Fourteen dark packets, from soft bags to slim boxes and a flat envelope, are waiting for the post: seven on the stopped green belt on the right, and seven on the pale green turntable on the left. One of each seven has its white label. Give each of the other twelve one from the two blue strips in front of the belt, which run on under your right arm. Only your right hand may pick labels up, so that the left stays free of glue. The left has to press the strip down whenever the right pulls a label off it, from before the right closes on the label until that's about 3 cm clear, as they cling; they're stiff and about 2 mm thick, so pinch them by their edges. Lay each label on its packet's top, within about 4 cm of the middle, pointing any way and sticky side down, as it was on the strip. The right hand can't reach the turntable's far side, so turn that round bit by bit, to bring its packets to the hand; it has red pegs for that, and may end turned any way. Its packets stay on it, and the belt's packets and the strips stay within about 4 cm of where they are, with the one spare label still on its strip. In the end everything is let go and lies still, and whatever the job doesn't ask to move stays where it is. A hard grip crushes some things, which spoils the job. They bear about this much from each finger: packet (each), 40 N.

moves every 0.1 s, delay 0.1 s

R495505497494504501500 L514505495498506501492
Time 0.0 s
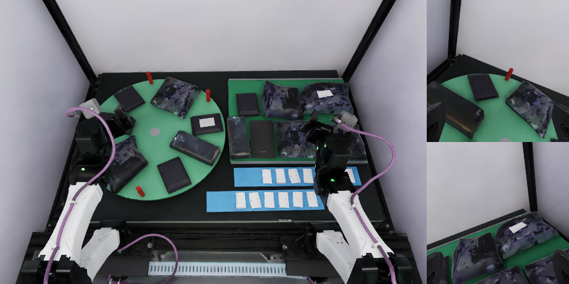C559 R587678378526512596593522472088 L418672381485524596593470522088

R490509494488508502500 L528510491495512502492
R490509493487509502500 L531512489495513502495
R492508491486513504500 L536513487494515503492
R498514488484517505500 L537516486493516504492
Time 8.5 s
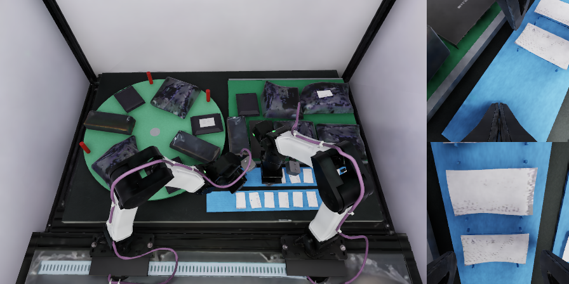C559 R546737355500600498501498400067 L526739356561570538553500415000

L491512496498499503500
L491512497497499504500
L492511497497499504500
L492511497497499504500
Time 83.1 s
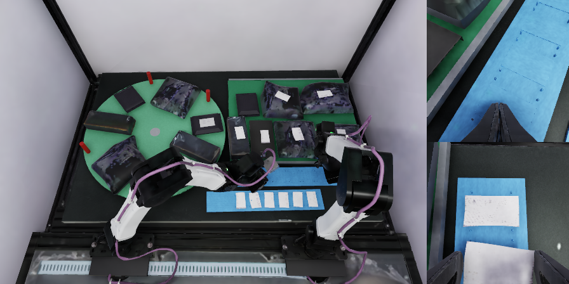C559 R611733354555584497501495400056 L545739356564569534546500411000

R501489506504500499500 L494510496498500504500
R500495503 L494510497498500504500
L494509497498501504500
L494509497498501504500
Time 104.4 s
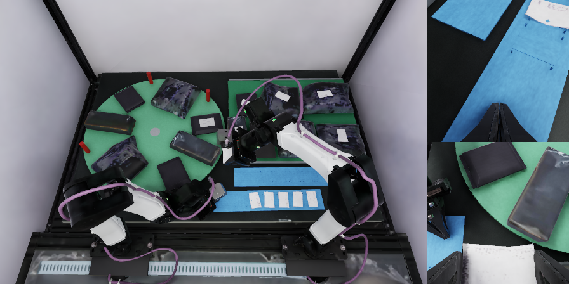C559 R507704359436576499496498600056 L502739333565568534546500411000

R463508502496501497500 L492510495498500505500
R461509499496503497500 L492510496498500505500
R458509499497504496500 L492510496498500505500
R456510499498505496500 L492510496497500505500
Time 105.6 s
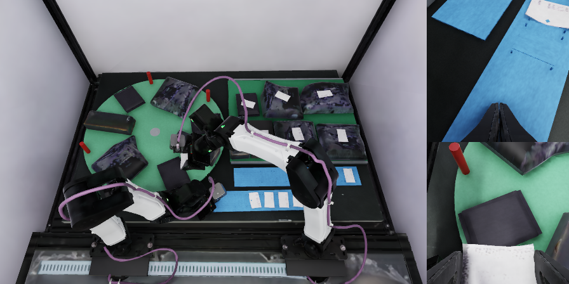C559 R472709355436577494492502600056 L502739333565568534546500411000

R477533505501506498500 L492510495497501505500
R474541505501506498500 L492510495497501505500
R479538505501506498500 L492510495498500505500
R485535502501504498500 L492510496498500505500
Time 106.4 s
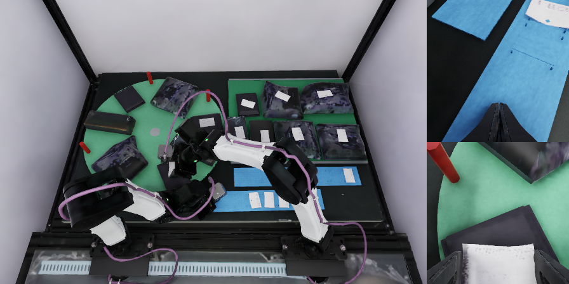C559 R461721355435576495493500600056 L502739333565568534546500411000

R502524502500504496500 L492510496498500505500
R501518502500504496500 L492510496498500505500
R502516502500504496500 L492510496498500505500
R503516501499504496500 L492510496498500505500
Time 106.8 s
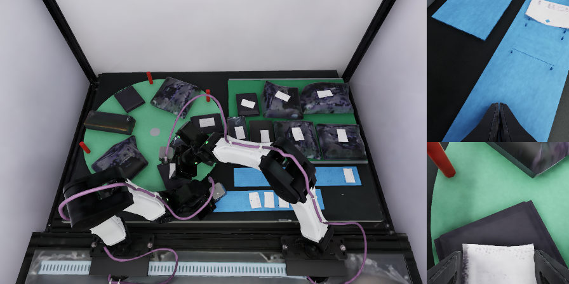C559 R461724355435576496494500600056 L502739333565568534546500411000

R503516501499504496500 L492510495497500505500
R503515500499503496500 L492510495497501505500
R503512499499502496500 L492510495497501505500
R502507499500501498518 L492510496498500505500
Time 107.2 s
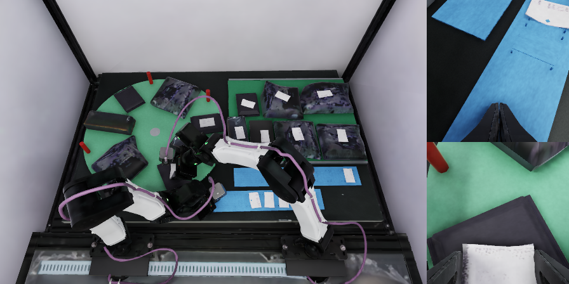C559 R462727355437577497496501600056 L502739333565568534546500411000

R501502499500500499518 L492510496498500505500
R501499499500500500514 L492510496498500505500
R500498500 L492510496498500505500
R500498500 L492510495498500505500
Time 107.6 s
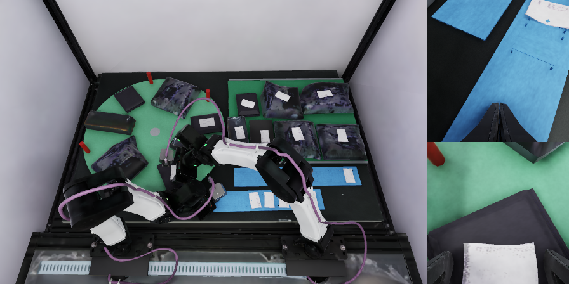C559 R462729355438579498497501600073 L502739333565568534546500411000

R500498500 L492510495497500505500
R500475500 L492510495497501505500
R500452500 L492510496497500505500
R514436503500500499495 L492510495498500505500
R528422506501500498495 L492510496498500505500
R528436505501500499494 L492510496498500505500
R538455506501499497500 L492510496497500505500
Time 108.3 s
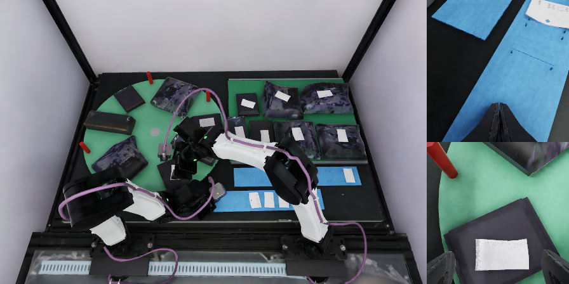C559 R464716355439580497497502600069 L502739333565568534546500411000

R545476508500499495500 L492510495497501505500
R553488507499498493500 L492510495497500505500
R545489505500498495500 L492510496498500505500
R545487503500497496500 L492510496498500505500
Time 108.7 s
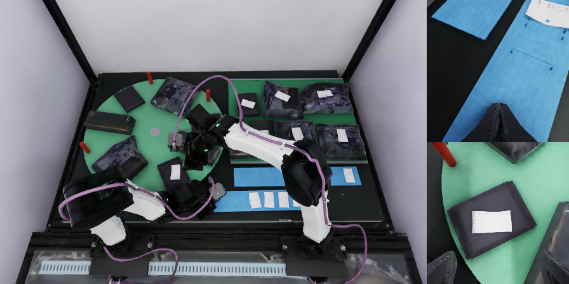C559 R475710359443582499500502600068 L502739333565568534546500411000

R544486502501496496500 L492510496498500505500
R550488502500496495500 L492510495498500505500
R543489502500497496500 L492510495497500505500
R544490497500497496500 L492510495497500505500
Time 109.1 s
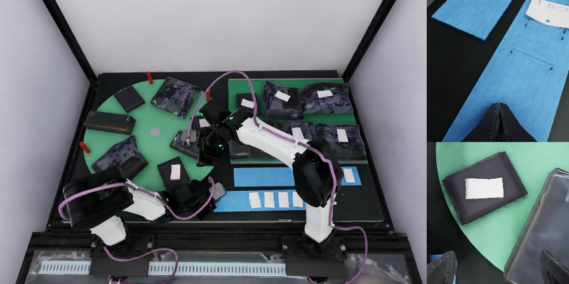C559 R487709362448585499500501600068 L502739333565568534546500411000

R545491492500496496500 L492510496497500505500
R551491489500496495500 L492510495497500505500
R543490493500497496500 L492510495498500505500
R542490488500497495500 L492510496498500505500
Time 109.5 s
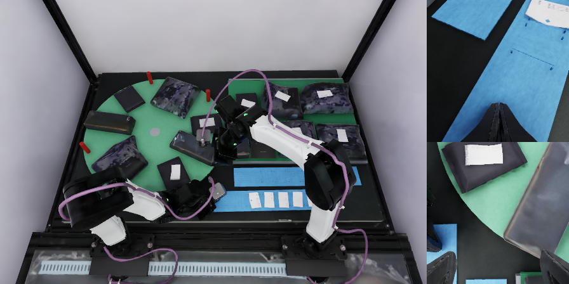C559 R499708361452588498500502600067 L502739333565568534546500411000

R542492481500497494500 L492510496498500505500
R542495477499497494500 L492510496497500505500
R543493472500498493500 L492510495497501505500
R541492469501498493500 L492510495497501505500
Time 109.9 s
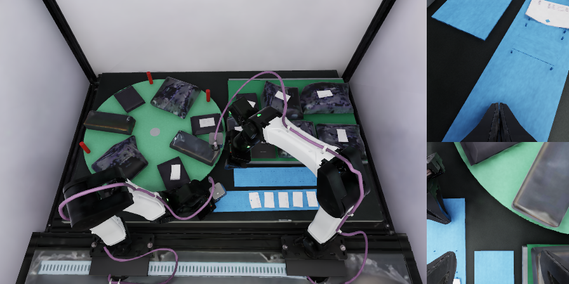C559 R509708357456590498499502600067 L502739333565568534546500411000

R541495463500498492500 L492510496498500505500
R534496470500498494500 L492510496498500505500
R532499470500499493500 L492510496498500505500
R533503468499499493500 L492510496498500505500
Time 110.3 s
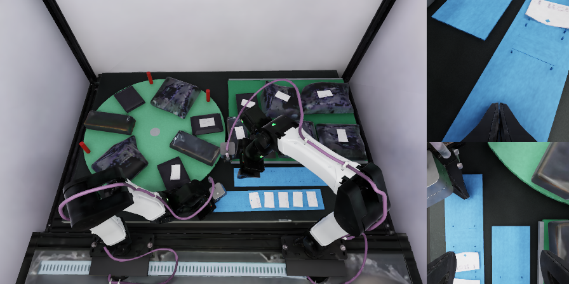C559 R519706348460592499498500600067 L502739333565568534546500411000

R528504473499499493500 L492510496498500505500
R526511472499499493500 L492510495497501505500
R524519474499499493500 L492510495497501505500
R526530471499499492500 L492510495497500505500
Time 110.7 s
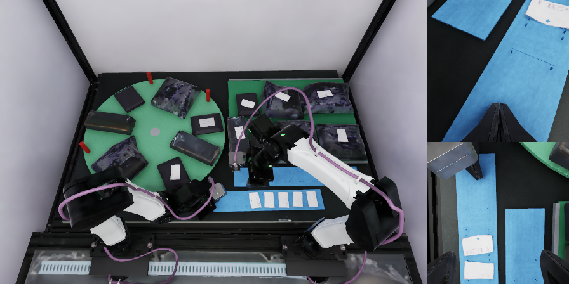C559 R526708341466594499499501600067 L502739333565568534546500411000

R520534478500499493500 L492510496498500505500
R512536487502499495500 L492510496498500505500
R507536494502499497500 L492510496498500505500
R504528499503500498500 L492510496498500505500
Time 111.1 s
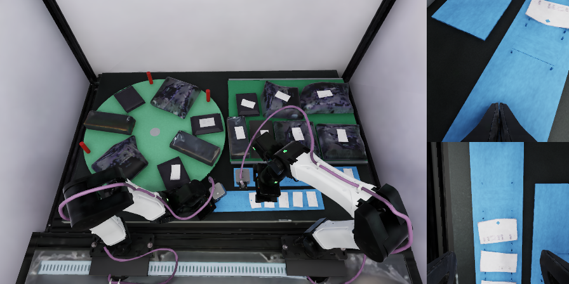C559 R533719333473596496498503600067 L502739333565568534546500411000

R500523502 L492510495497500505500
R498520505 L492510495497501505500
R498521503 L492510495497501505500
R499520502 L492510496498500505500
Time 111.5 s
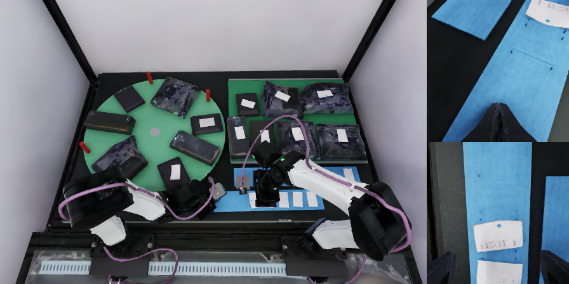C559 R534727332474597498497501600067 L502739333565568534546500411000

R499516502 L492510496498500505500
R499512502 L492510496498500505500
R500511501 L492510496498500505500
R500510500 L492510495498500505500
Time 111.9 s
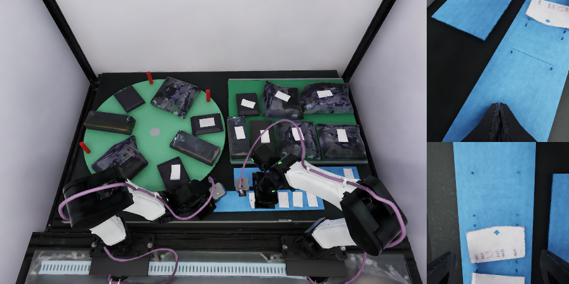C559 R534733333474597499498501600067 L502739333565568534546500411000

R501511499 L492510495497500505500
R501511499 L492510495497500505500
R501508498 L492510496497500505500
R501505498 L492510495497501505500
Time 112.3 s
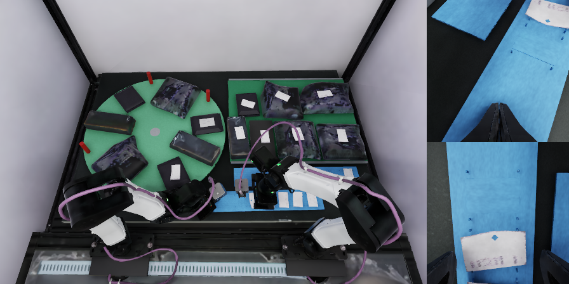C559 R533736333474596499498500600067 L502739333565568534546500411000

R501502499 L492510495498500505500
R502502498 L492510496498500505500
R502502497 L492510496498500505500
R502502497 L492510496497500505500
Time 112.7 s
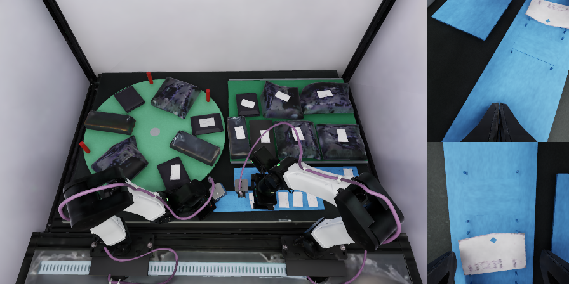C559 R533737333473596500498500600067 L502739333565568534546500411000

R502501498 L492510495497501505500
R502501498 L492510495497500505500
R502501498 L492510496498500505500
R502500498 L492510496498500505500
R502500498 L492510496498500505500
R502500498 L492510496498500505500
R501500499 L492510495497500505500
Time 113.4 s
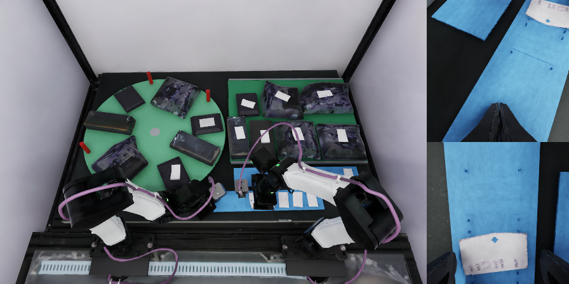C559 R533737333474597499498500600067 L502739333565568534546500411000

L492510495497500505500
L492510495497501505500
L492510496498500505500
L492510496498500505500
R499501499 L492510496498500505500
R499502498500499500500 L492510496498500505500
R499503498 L492510495497501505500
R499504498 L492510495497501505500
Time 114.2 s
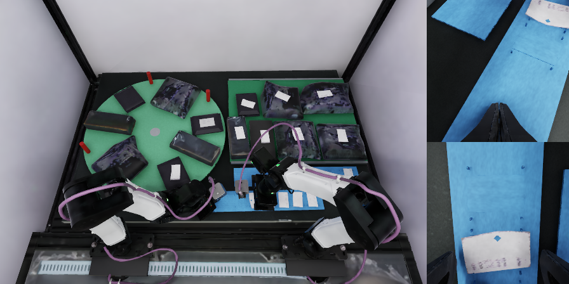C559 R534737333475597498498501600067 L502739333565568534546500411000

R499505499 L492510495498500505500
R498505500 L492510496498500505500
R497504501 L492510496498500505500
R496504503 L492510496497500505500
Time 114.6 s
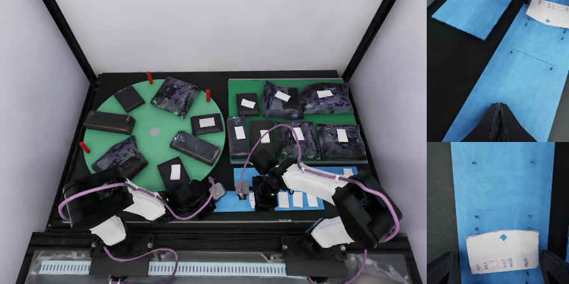C559 R534738331476597497497503600067 L502739333565568534546500411000

R496503504 L492510495497501505500
R496504504 L492510495498500505500
R496503503 L492510496498500505500
R496504503 L492510496498500505500
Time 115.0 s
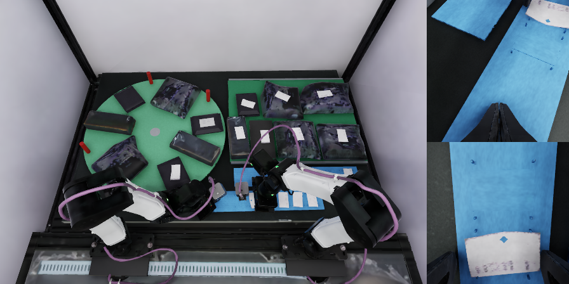C559 R534739331476597497497503600067 L502739333565568534546500411000

R497504502 L492510496497500505500
R497504502 L492510495497500505500
R497504502 L492510495498500505500
R497504502 L492510496498500505500
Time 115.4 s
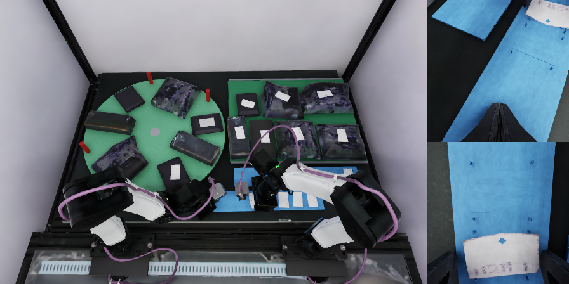C559 R534739332475597497497502600067 L502739333565568534546500411000

R497504502 L492510496498500505500
R498503502 L492510496497500505500
R498503502 L492510495497501505500
R498503502 L492510495497501505500
R498503501 L492510496498500505500
R498503501 L492510496498500505500
R498503501 L492510496498500505500
R498503502 L492510496498500505500
R498503501 L492510496498500505500
R498503501501500501485 L493510496498500505500
R498503501501500501485 L493510495497501504500
R498503500500500501490 L493510495497501504500
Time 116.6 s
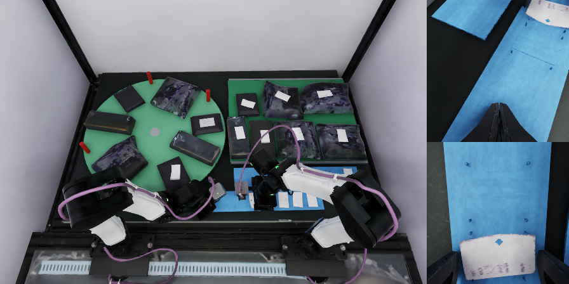C559 R534739332475597499497501600062 L502739333565568534546500411000

R499503499499500501495 L493510495497501505500
R499503499499500501495 L492510496498500505500
R499503499499500501495 L492510496498500505500
R500501499499500501505 L492510496498500505500
R501498499 L492510496498500505500
R500495499 L493510496498500505500
R500492499 L493510496498500505500
R500478499 L493510495497501504500
R500465499 L493510496497501504500
R499465500 L493510496497501504500
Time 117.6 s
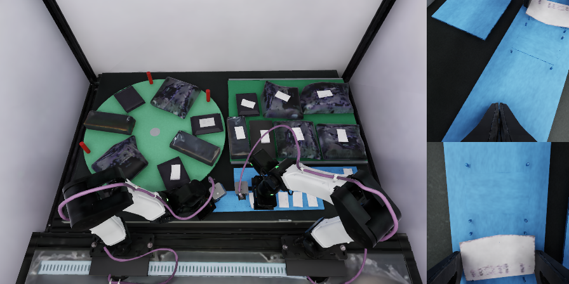C559 R534738332475597498497501600057 L502739333565568534546500411000

R498472500 L492510496498500505500
R501485498 L492510496498500505500
R502491496 L492510496498500505500
R500491499 L492510496498500505500
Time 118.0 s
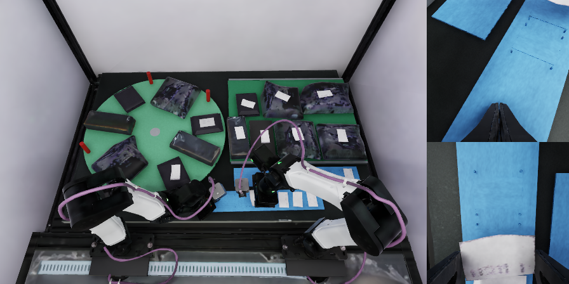C559 R534733332475597498497501600057 L502739333565568534546500411000

R498491500 L492510496498500505500
R497491502 L493510496498500505500
R496491503 L493510495497501505500
R497494502 L493510495497501504500
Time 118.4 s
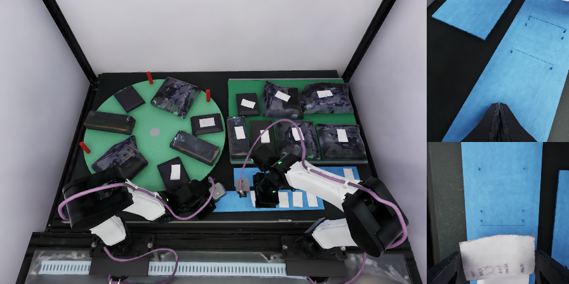C559 R534731332476597498497502600057 L502739333565568534546500411000

R498498500 L493510496497501504500
L492510496498500505500
L492510496498500505500
L492510496498500505500
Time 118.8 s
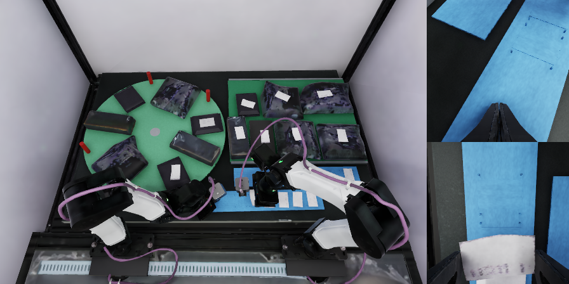C559 R533730332474597498497501600057 L502739333565568534546500411000

L492510496498500505500
R500486503 L492510496498500505500
R499471505500501500500 L493510496498500505500
R497458508 L493510495497501504500
R499466505 L493510495497501504500
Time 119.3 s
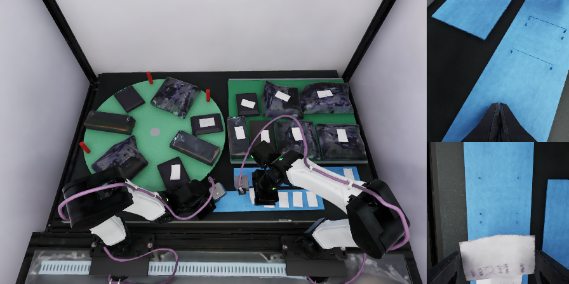C559 R533728332474597497496502600057 L502739333565568534546500411000

R501469504499502498500 L493510496497501505500
R502472505497503497500 L492510496498500505500
R499464511497504497500 L492510496498500505500
R499474511498504497500 L492510496498500505500
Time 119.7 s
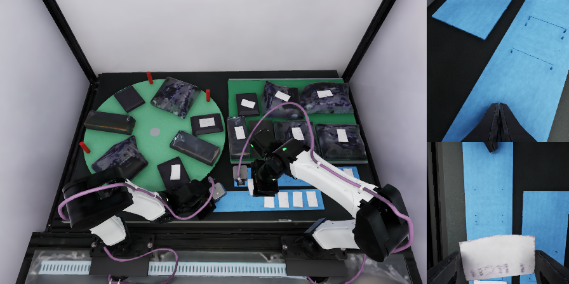C559 R531715336472596500497499600057 L502739333565568534546500411000

R497486516496505496500 L493507496498500505500
R495496521495506496500 L494503496498500505500
R490495533495508496500 L494499497498500504500
R483496539498508498500 L494493497498500504500
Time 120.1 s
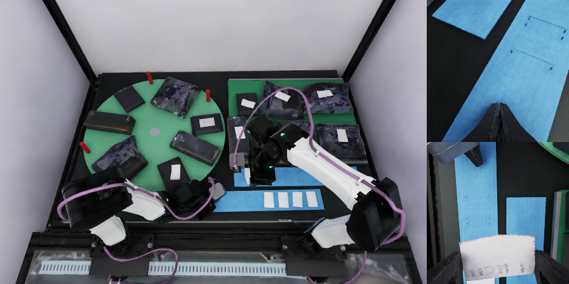C559 R527706343472596501499499600057 L501739333565568534546500411000

R479499538498508498500 L495487497498500503500
R477503535498508498500 L498481498
R474505532498509498500 L503466501500501500514
R471505529499509498500 L509451504501500497506
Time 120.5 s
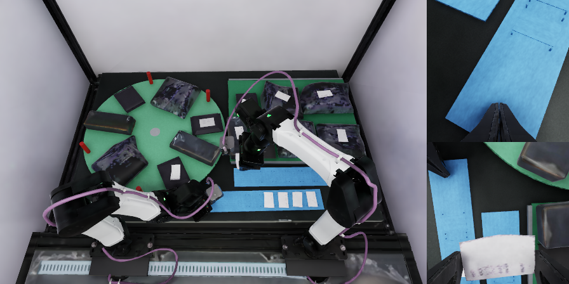C559 R521705354472596501503500600057 L497739331560573532546500411000

R468504527499508498500 L513438506503500494500
R476504519499507498500 L522436511505500489500
R475505517499506497500 L526428515507500487519
R475506516499507496500 L525425516506500487520
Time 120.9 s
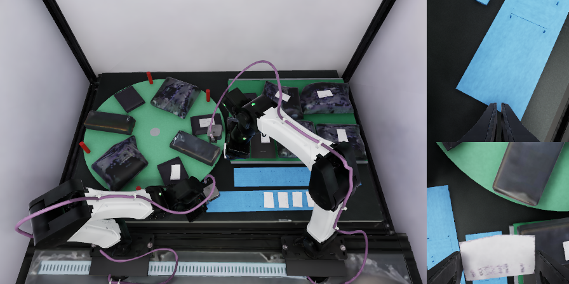C559 R511704363471596502509501600057 L492733328551582527546500411006

R479505514500506496500 L526432517507500486513
R477507515500506496500 L526425518507500485500
R487508509499505496500 L525437517507501485500
R480508514500506497500 L518431519507501487522
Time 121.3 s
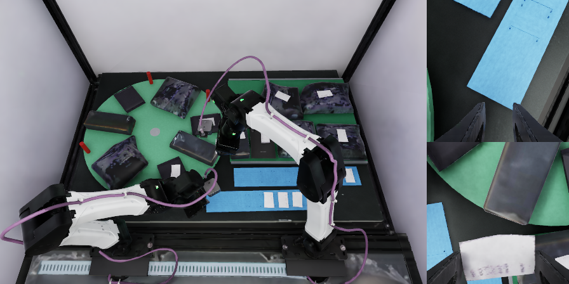C559 R503704368471596503512501599057 L491725328548584525546500411022

R475510516500506496500 L512425523507501487522
R479510512500505496500 L514431522508501486514
R476511513500506496500 L511428522508502487500
R482514510499506496500 L501440522507503489505
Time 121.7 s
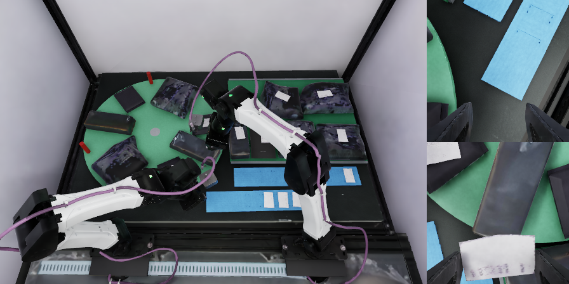C559 R496705373471595504515500599057 L488716331545586524547500412043

R480513514500506496500 L490444527506502491505
R480516513500506496500 L484447532507502490500
R487515508500505496500 L494452525509504489500
R484521508500505496500 L494457525510506490500
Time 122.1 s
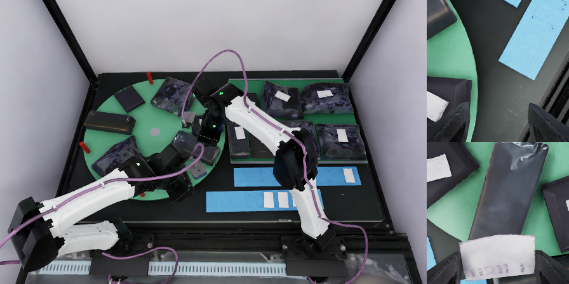C559 R490707376471595505517501599057 L479711334540590520550498413048

R481527511500505496500 L492459527510507490500
R474533516500506497500 L485459534511505491500
R479531513500505497500 L494459534513505490500
R488526507500505496500 L494461532514507491500
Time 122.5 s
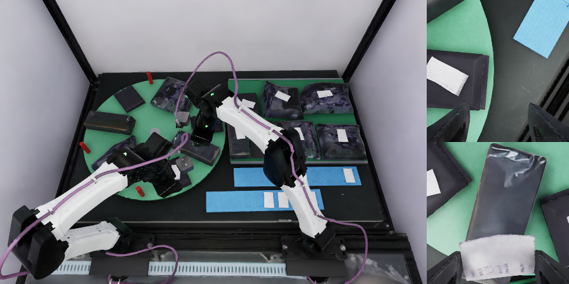C559 R484713380472596504520502598057 L467710337535593514550494414048

R494517504501504497500 L490464534514508492500
R495512505503503498500 L481465540513506494500
R495511504503503498500 L488467538514505493500
R495514504503502498500 L488468537515507495500
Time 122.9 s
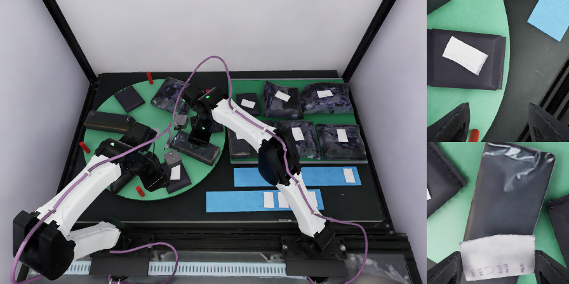C559 R483717380473596503521503598057 L457708340533594510550492414048

R496517503502502498500 L484470538515507496500
R497519502501502497500 L475470544515506497500
R497518502501502497500 L483471542516506497500
R497517502501502497500 L482473540517507498500
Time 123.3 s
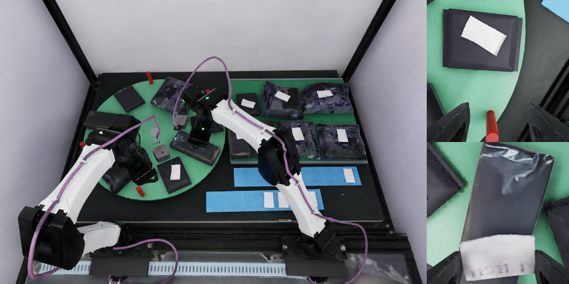C559 R482718381473596503521502598057 L448707344530595506549489414048

R497518502501502497500 L478474541517507500500
R498519501501502497500 L469474545516505501500
R498518501501502497500 L475475544517504501500
R498518501501502497500 L474477544517506502500
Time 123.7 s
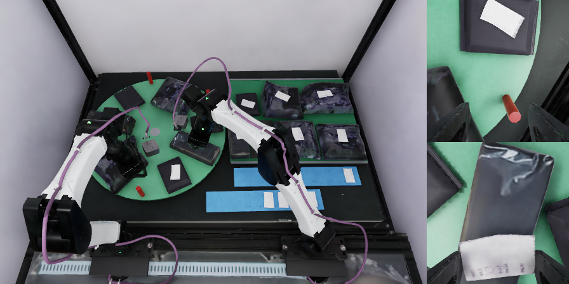C559 R482719381473596504521502598057 L440706347529596503548488413048

R497515502501502497500 L469478543517506504500
R497515502501502497500 L459478548516504506500
R498516501501502497500 L466480544517504506500
R498514501501502497500 L465481543517505508500
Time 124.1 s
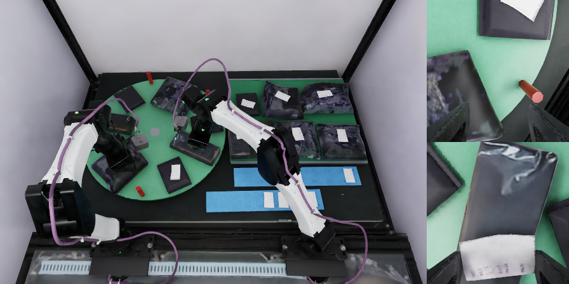C559 R482720381473596503521503598057 L430705352527596500546487412048

R498513501502502497500 L463481542516505509500
R498513501502502497500 L454480547516504510500
R498513501501502497500 L461481544516503509500
R498511501501502498500 L459483542515503510500
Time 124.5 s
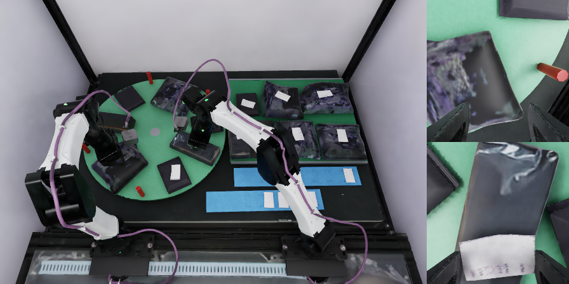C559 R482721381474596504521502598057 L422705356524597498545488411048

R499508501 L457482541515504510500
R500505501 L450481545514503512500
L457483542515503511500
L457483540514503511500
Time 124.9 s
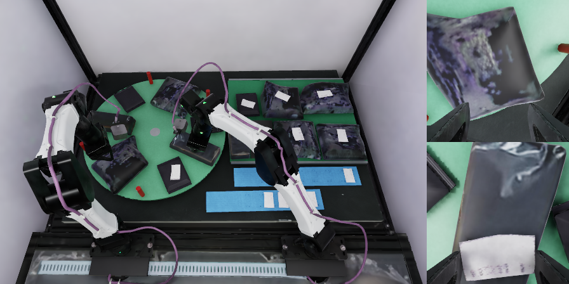C559 R482724381476597505523501597057 L410705362519598497544488411048

L455483540514503512500
L446482544513502513500
L454483540514502512500
L454487538512503512500
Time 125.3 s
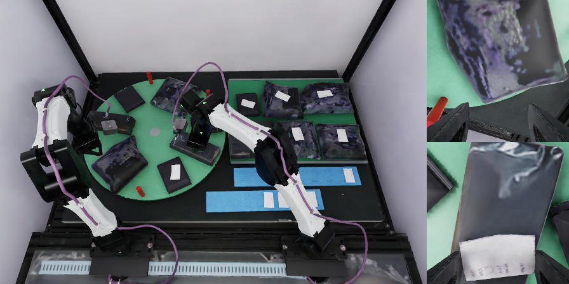C559 R482724381476597505523501597057 L401705366515599495543489411048

L454491537511503513500
L449492540511502514500
L454493537512502513500
L462496533512502512500
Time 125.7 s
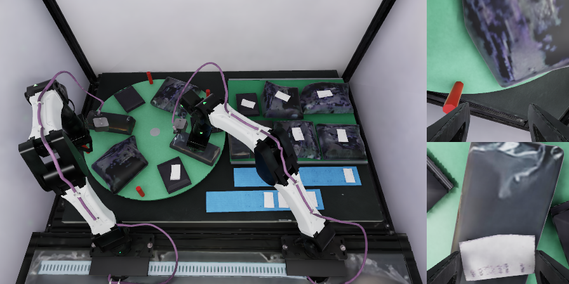C559 R482724381476597505523501597057 L391707370510599492542488410048

L468497531512502512500
L470498533513502511500
L470499535514501511500
L471497535515501511500
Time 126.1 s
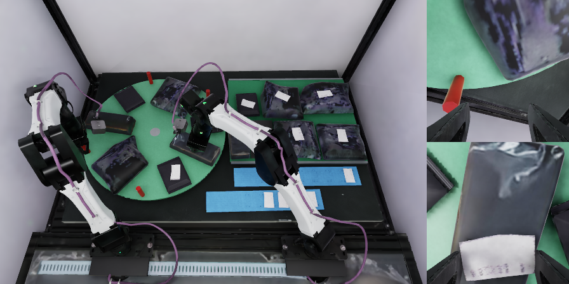C559 R482724381476597505523501597057 L386712371507599486541484410048

L471494535515500511500
L473492535515500511500
L474493534515500511500
L474492535516500511500
